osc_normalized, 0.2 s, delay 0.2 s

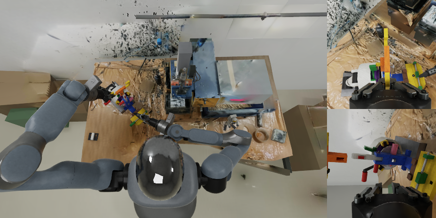R 364 166 208, 48 82 -31, -8 -31 -95, 22. L 430 268 350, 36 -30 -88, -76 -65 -9, 9. Camera -16 -15 1283, 36 1 -93, -1 -100 -1

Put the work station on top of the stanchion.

[0.000, 0.000, 0.000, 0.000, 0.000, 0.000, 0.59, 0.018, -0.017, -0.010, -0.010, -0.001, 0.022, 1.00]
